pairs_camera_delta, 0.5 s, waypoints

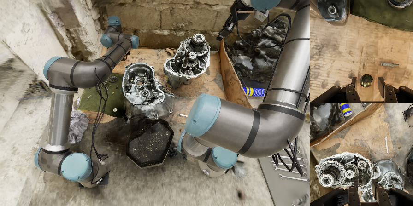R 292 -300 744, -22 36 91, -44 79 -42, 31. L -243 -350 1287, 1 48 88, -100 7 -3, 46. Camera 986, -2 -48 -88

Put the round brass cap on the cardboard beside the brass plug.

R: position x=+0 y=+0 z=+0 rotation rx=+0.1 ry=+0.0 rz=+0.0 grip=-1 | L: position x=-38 y=+69 z=-192 rotation rx=+0.3 ry=+10.1 rz=+18.5 grip=-1
